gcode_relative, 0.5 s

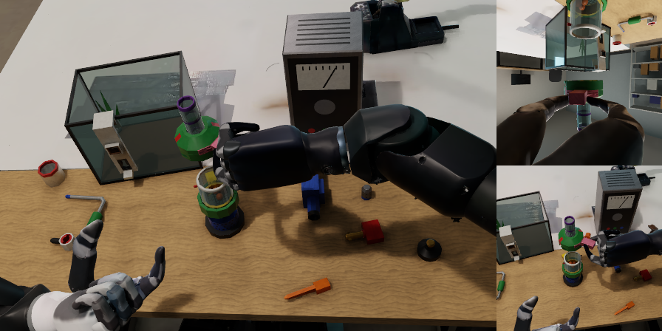R 433 2 215, 55 74 -38, -81 59 -2, 17, tips -19 79 180, -21 124 188, -26 87 129, -44 91 126, -64 96 121. L 270 75 239, 60 -26 76, -21 -96 -16, 69, tips 9 82 159, 8 174 162, 19 114 109, 37 109 105, 54 114 103. Camera 12 -189 710, 60 23 -76, 19 -97 -14

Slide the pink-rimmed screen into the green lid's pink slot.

T1 G91 G1 X0.9 Y-0.7 Z-26.3 A0.0 B0.0 C0.0 S0.0
T2 G91 G1 X0.0 Y0.0 Z0.0 A0.0 B0.0 C0.0 S73.7
